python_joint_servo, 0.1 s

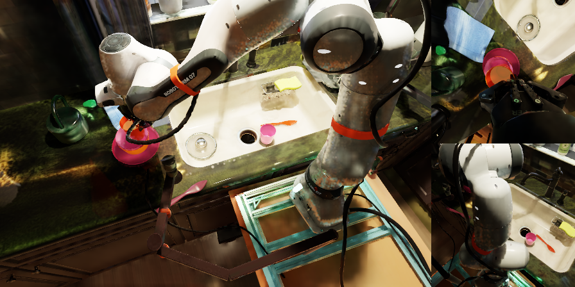R joints 41 16 21 -113 -11 135 -70, 304 554 146, 8 9 -99, -67 -74 -12, 4. Camera -244 431 825, 52 -13 -84, -25 -97 0
arm.servo_j([0.721, 0.275, 0.375, -1.974, -0.193, 2.349, -1.223])
arm.gripper.move(0.004)

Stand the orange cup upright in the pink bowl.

arm.servo_j([0.748, 0.371, 0.361, -1.911, -0.244, 2.377, -1.155])
arm.gripper.move(0.000)
